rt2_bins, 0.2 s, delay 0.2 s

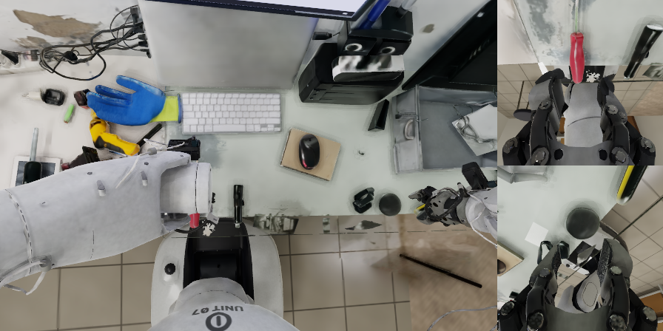R 264 -526 97, 6 -1 -100, -83 -56 -4, 49. L 288 56 98, -9 -2 -100, -1 -100 2, 40. Camera 303 1 757, 10 -12 -99, -2 -99 12

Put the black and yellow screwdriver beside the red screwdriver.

0 127 111 126 130 129 120 149 129 150 132 128 125 127 167
